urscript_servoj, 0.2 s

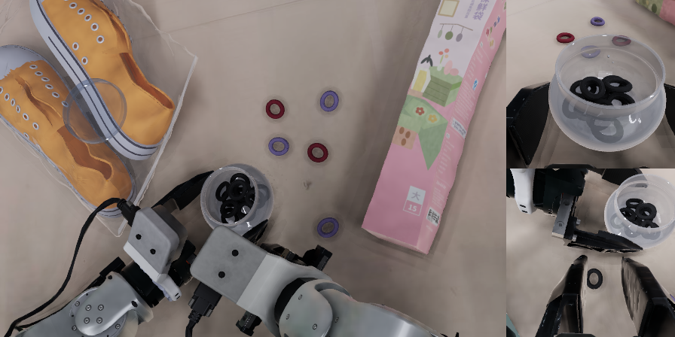R joints -28 -27 34 -43 60 80 -15, 200 26 61, 30 64 -71, 90 -44 -1, 27. L joints -5 56 -54 -13 -39 -12 13, 261 72 24, 77 -56 -31, -59 -81 1, 75. Camera 162 -191 713, 19 33 -93, 13 -94 -31
servoj([-0.4866, -0.4647, 0.5995, -0.7419, 1.0463, 1.3891, -0.2684]) # right
rq_move(171) # right
servoj([-0.0900, 0.9778, -0.9423, -0.2349, -0.6738, -0.2047, 0.2292]) # left
rq_move(22) # left

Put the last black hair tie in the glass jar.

servoj([-0.4284, -0.5633, 0.7678, -0.7324, 0.9151, 1.1997, -0.2399]) # right
rq_move(68) # left
